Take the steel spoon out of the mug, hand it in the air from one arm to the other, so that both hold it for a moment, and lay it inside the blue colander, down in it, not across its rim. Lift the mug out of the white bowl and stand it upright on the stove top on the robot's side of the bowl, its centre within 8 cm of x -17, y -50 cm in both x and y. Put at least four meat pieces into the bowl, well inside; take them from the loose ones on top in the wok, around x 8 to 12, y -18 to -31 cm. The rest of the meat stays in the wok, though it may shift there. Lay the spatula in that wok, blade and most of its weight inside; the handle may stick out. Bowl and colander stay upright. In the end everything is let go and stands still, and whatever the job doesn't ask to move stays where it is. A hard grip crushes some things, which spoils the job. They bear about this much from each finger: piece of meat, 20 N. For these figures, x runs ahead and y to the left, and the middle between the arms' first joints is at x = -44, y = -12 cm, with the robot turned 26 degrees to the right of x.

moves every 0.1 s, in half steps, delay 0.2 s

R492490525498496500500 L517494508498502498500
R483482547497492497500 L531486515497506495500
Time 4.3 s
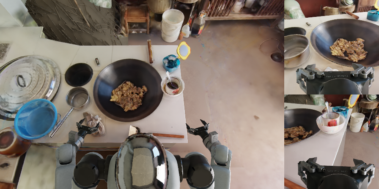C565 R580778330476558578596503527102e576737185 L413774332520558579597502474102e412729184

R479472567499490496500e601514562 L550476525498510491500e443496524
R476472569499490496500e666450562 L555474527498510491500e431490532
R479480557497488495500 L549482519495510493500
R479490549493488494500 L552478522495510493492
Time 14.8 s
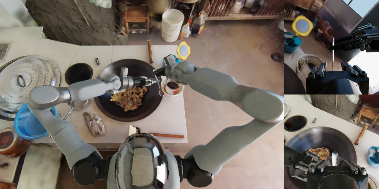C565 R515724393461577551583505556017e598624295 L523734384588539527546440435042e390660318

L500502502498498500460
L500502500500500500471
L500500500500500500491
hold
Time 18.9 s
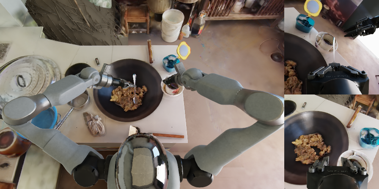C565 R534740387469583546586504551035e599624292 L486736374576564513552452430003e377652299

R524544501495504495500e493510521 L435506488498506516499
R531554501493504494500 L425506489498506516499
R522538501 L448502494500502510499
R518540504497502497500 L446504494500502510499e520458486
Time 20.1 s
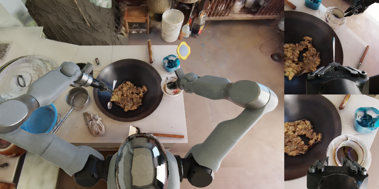C565 R544766389479589540589501545035e596633307 L452738365558582502553464424003e383634288

R498518508498502500495 L472502496499502506499e528474502
R498514510498502498495 L474502498e536468506
R497512505 L473500500501500506499
R497510503 L478502499
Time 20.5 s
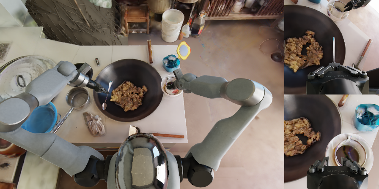C565 R544770391480590539590501544033e595636311 L445738363554584500554466423003e387629288

R499510504 L484500498499502504499
R499510506 L484502497e523482505
R499508506498500500500 L482502500501500504499e527480506
R497508505 L480504498
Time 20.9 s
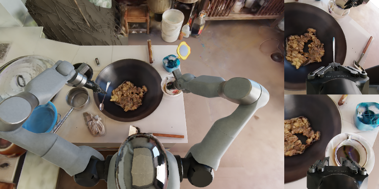C565 R543773391481590538590500544030e594638313 L442738363552586500554467422003e390626288

R497506505 L488502497500500502499
R498504502 L494502499
L496502501e511494505
L496502501e511494505
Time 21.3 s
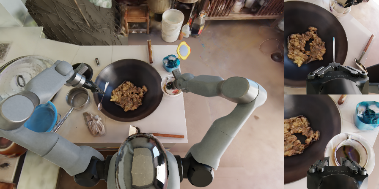C565 R543774392482591538590500544030e593639314 L439738362550587500554468422003e393624288

L496502501
L496502501
hold
hold
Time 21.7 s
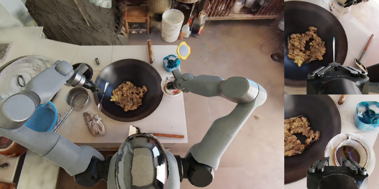C565 R543774392481591538590500544030e593639314 L439738362550587500554469422003e394623288

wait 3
R497516505 L475500494499504506499
R495532513 L448502486499506512499
R495536513 L433502487501506515499
R497530512 L432500485499508514499
R495528511 L429500486498508516499
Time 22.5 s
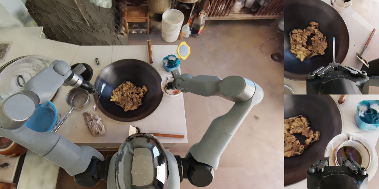C565 R542778394481591538590501544030e592641317 L432739360545589497553471421003e395622288

R498518508 L454498494500504510499
R499512506 L457498492500504510499
R498510508 L439500486499506514499
R497514505 L429500486501506515499e491500486
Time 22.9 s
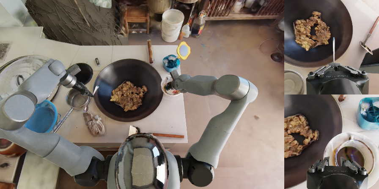C565 R542783396481591538590501544030e591645320 L420740357536593494552475418003e396621286

R499510504 L455498492500504508499e489502487
R500504502500502498469 L457500490500504508499
R500500502500502498469 L439502486499506514499
R500500500500500500480 L428500484498506516499
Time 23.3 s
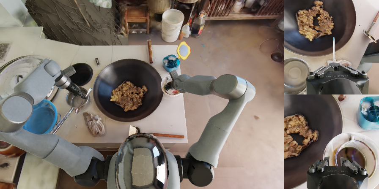C565 R541785397481591538590500543025e590646321 L408740355528596492550479416003e395621285

Re509504498 L455498492500504510499
L455498492500504508499
L439500486499508512499e492502490
L428500484498508516499
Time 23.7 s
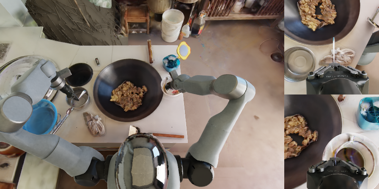C565 R541784397482591538590500543004e590647321 L397741352519598490549482414003e396620284

L457500490500504508499
R500492498 L455500490500504508499
R500484498 L439500486499506514499
R500476500 L430502484500506516499
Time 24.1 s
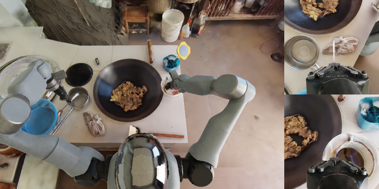C565 R541784397482591538590500543004e590647321 L385741349510599489546485412003e395620283

R501478506 L455500492500504510499
R500464508 L456500488500504508499
R500448508 L439500486499508512499
R499436512 L428500484498508516499
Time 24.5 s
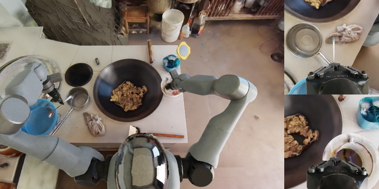C565 R541783396482591537590501543003e591645320 L375741346501599488544489411003e395619282

R499452514 L455502490500504510499
R498446510 L455502490500504510499e490504492
R499430504 L439502486499506514499e486506491
R498412508 L432502483499506514499
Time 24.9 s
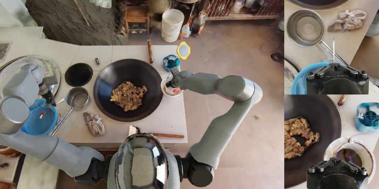C565 R541774395482591536590501543003e591640316 L361742343491599487540492409003e395619282

R498436510 L455500490500504508499
R499458485 L455502490500504508499
R502468455 L439502486499508512499
R502464443 L430502482499508514499
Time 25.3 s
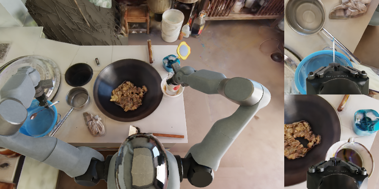C565 R541763395482591537590501543003e592634310 L351742340483598487537494407003e394620281

R502472466 L455502490500504510499
R502484462e501474469 L457508490500504510499
R504490448e506474464 L443516487499506512499
R503492431 L437524480497506512499e478516497
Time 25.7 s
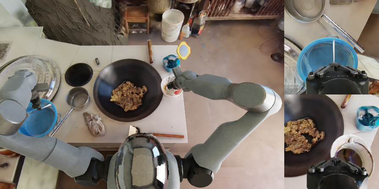C565 R541758384481591537590501543003e596629302 L338742338472595487533497406003e393621281

R501492457 L460516487498504508499e482512496
R503492458 L469526493501502506499
R504492448 L461540493500504508499
R501494433 L458554485498504510499
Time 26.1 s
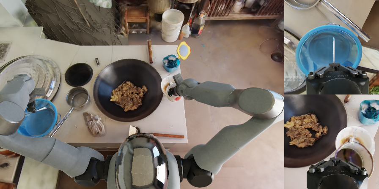C565 R541758373481591536590501543003e597626297 L329746335466593487530498405003e390623281

R501494457 L474534490499502506499
R502508464 L489544493
R504522456 L490560498500502502499
R503532441e526518495 L491570496
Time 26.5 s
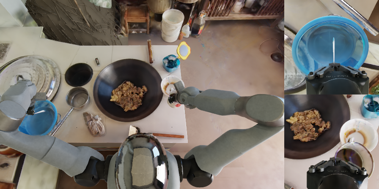C565 R541759361481591537590501543003e601624290 L321754334460591488527500404003e387627284

R500548461e522530521 L498568500
R499562485 L500572502
R502566492 L502568502e469544509
R503566497 L502568502e470546508
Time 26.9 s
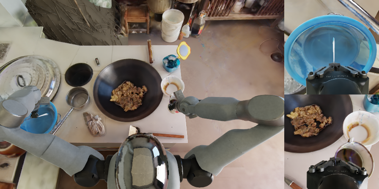C565 R541765352482591538590500543003e604627291 L319766333459590488527499404003e383633288

R505570503 L501570504
R505558505e504548546 L502556502
R505544505e507542532 L500542502
R500534510 L501536506
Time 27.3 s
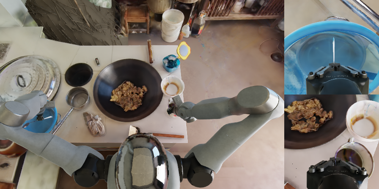C565 R541781350481591537590501543003e603637304 L320782332459591488527499404003e377643291

R500518510502500498528 L499522504502500502524
R503508507502500498528 L499508504502500502524
R503500507502500498521 L501502504500500500518
R503500505500500500506 L503502503500500498506
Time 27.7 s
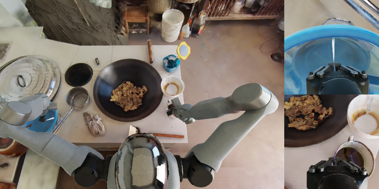C565 R541787351482591537590500543016e604642309 L319788333458590488527500404013e376648293

R503498505 L503500503
R503498505
R501498504
hold
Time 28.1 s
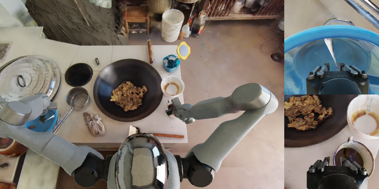C565 R541787351482591537590500543029e604642308 L319788333459590488527500404025e376647293

R502478502 L500478500
R500458500 L500456500
R488434497 L500426502
R477422495 L502410500
R456418494502498500509e504464456 L502400502
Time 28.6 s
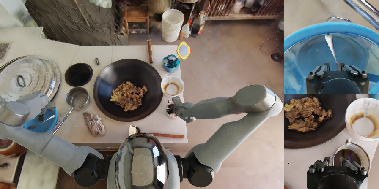C565 R542781351482591537590500543029e604639304 L319782333459590488527500404025e377643291

R445422490502498500509e497470467 L500402500e520448457
R449438491502498500510 L500422498e513462462
R462452494502498500506 L500440500
R482476496 L500470498
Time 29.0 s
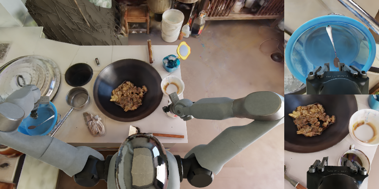C565 R534766350482591537591500542037e605631297 L320763333459590488527500404025e382633284

R494490499 L498490500
hold
hold
hold
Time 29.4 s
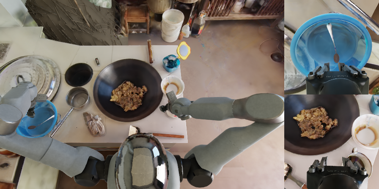C565 R530762349482591538590500543042e603629295 L320757333459590489527500404025e383630282

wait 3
R499504506e494500509
R498514526501498496500e482504527
R494528554499496494500e466512552
R485542577498494491500e448522575
R473556594498492491500e435536590
R455570601498490491500e424552600
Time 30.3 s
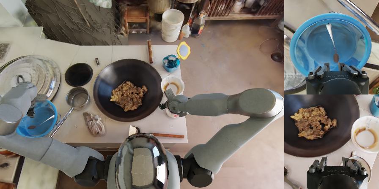C565 R530765356484592537589497545042e598630302 L319757333459590488527500404025e383630282

R436582601497488493500e413568604
R414592591497484497500e406582600
R396600579496484499500e404596591
R380602559496486501500e404604579
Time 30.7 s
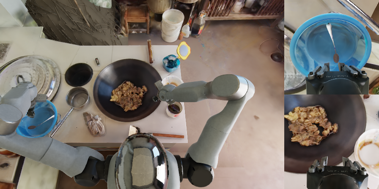C565 R519780375486593534585493553042e582641321 L319757333459590488527500404025e383630282

R372596541495486503500e408606563
R376586523495488505500e418600545
R389574512496490507500e432586530
R413556503496492507500e449566519
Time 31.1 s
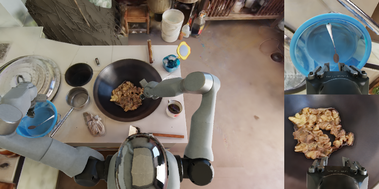C565 R496799385483594529578495562042e564660335 L319757333459590488527500404025e383630282

R449534501497496503500e469542509
R479512503e489518504
R495504503
hold
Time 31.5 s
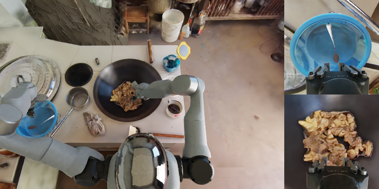C565 R481808385478594526575500566042e554671339 L319757333459590488527500404025e383630282

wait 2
R500508502
R500512502
R498514502e528538504
R497512503e534544504
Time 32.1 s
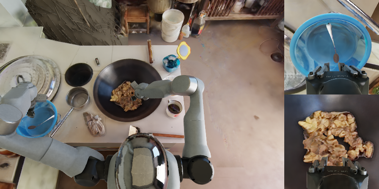C565 R480809386478594526575500566042e554673339 L319757333459590488527500404025e383630282

R496514501
R497512503
R499512504e516528502
R497514503e518532502
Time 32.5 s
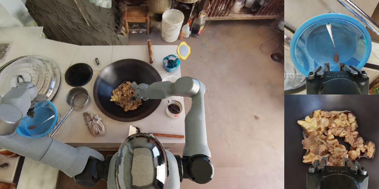C565 R480812386478594526575499566042e558679340 L319757333459590488527500404025e383630282

R496514501
R497512503
R499512504
R498514502
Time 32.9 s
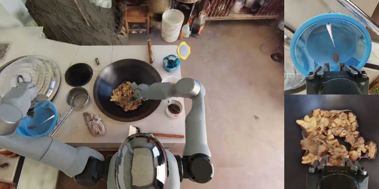C565 R479814387478594526576499566042e559684340 L319757333459590488527500404025e383630282

R498512500e506520499
R500508500500500502495e508516500
R500502500500502502495
R500500502500502500490
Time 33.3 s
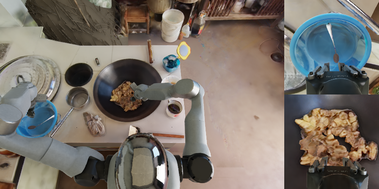C565 R479816387478594526575499566041e559686340 L319757333459590488527500404025e383630282

R500500500500500500490
R500500500500500500490
R500500500500500500490
R500500500500500500490
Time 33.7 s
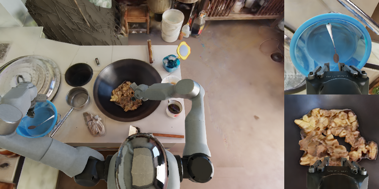C565 R479816387478594526576500565032e560687340 L319757333459590488527500404025e383630282

R500500500500500500495
R500500500500500500495
R500500500500500500495
R500500500500500500505
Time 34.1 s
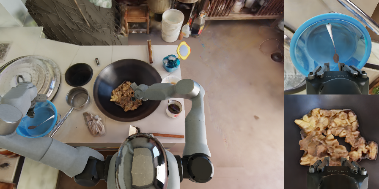C565 R479816387478594526576500565030e560686340 L319757333459590488527500404025e383630282

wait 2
R508474494
R513448487
R536420504
R557410521
R580414534
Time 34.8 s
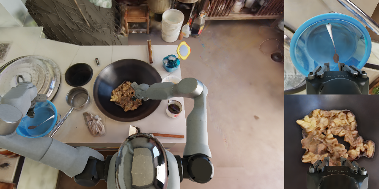C565 R480812386478594526576500565031e562683340 L319757333459590488527500404025e383630282

R590424530
R599432526
R599432524
R599432524e544424461
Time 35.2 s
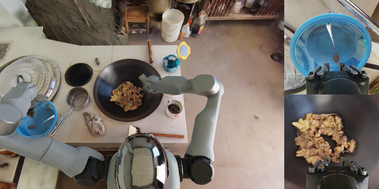C565 R495795391478594526576500566031e575670336 L319757333459590488527500404025e383630282

R601432525e532418458
R591444524
R576456519
R565464512e504450474
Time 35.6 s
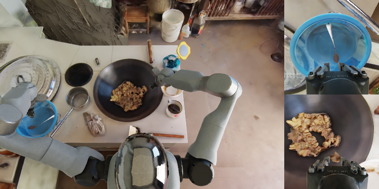C565 R516781396477594526575500566031e586655328 L319757333459590488527500404025e383630282

R545474510e481450483
R554490516
R564504516
R572508518e499488494
